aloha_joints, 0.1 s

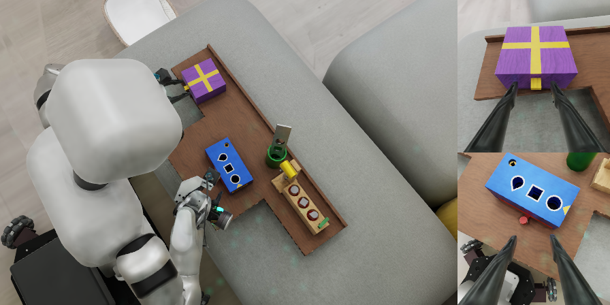R joints -4 -28 42 -43 8 -23 70, 191 -63 120, 56 30 -77, 47 -88 0, 39. L joints -3 54 -35 -9 -55 26 -6, 271 231 86, 90 -6 -43, -7 -100 0, 41. Camera 101 -280 1145, 16 26 -95, 85 -53 0
[-0.061, 0.938, -0.615, -0.166, -0.964, 0.460, -0.102, 0.99, -0.065, -0.486, 0.727, -0.748, 0.138, -0.398, 1.221, 0.96]

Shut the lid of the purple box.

[0.035, 1.024, -0.573, -0.314, -0.993, 0.522, -0.105, 1.00, -0.065, -0.486, 0.727, -0.748, 0.137, -0.398, 1.222, 1.00]
